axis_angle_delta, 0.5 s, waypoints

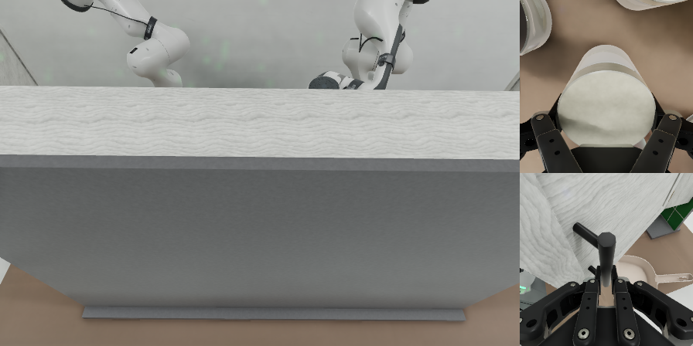R 374 -696 356, 26 71 -65, 94 -34 0, 16. L 475 115 100, -1 0 -100, 51 -86 -1, 77. Camera 1055 -30 879, -60 0 -80, -1 100 1

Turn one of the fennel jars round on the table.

right position: 0.4 0.3 0.2; rotation: 0.96 0.28 -0.01 0.7; gripper: 0.0
left position: -0.3 0.2 0.5; rotation: 0.58 -0.81 0.10 0.3; gripper: 3.7
